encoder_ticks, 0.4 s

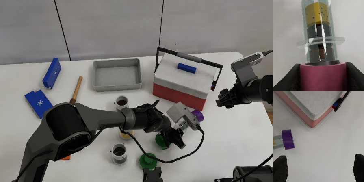R joints -3 53 -43 8 51 -26, 238 -305 242, 54 7 -84, 28 -95 11, 67. L joints -64 120 -75 3 18 -3, 218 -145 72, 22 -47 -86, -90 -44 1, 42. Camera -211 34 919, 58 -6 -81, -10 -99 0
2010,2651,1561,2134,2626,1751,67,1324,3414,1198,2080,2253,2010,42

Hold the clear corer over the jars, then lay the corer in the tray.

2103,2624,1582,2108,2591,1716,67,1360,3266,1375,1924,2148,2187,0
